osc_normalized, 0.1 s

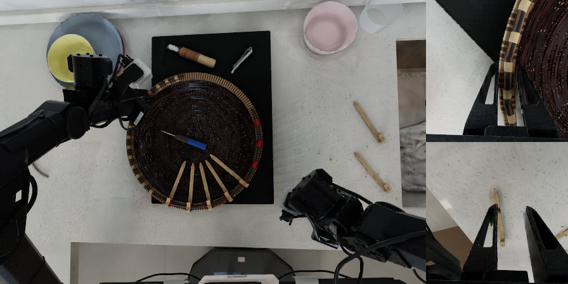R 177 -194 72, 0 -4 -100, 92 -40 2, 25. L 455 185 47, 31 -35 -88, -74 -67 0, 14. Camera 297 -26 706, 6 9 -99, -6 -99 -10

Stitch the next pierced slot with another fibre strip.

[-0.027, -0.041, -0.006, -0.014, 0.015, 0.006, 0.47, 0.000, 0.000, 0.000, 0.000, 0.000, 0.000, 1.00]
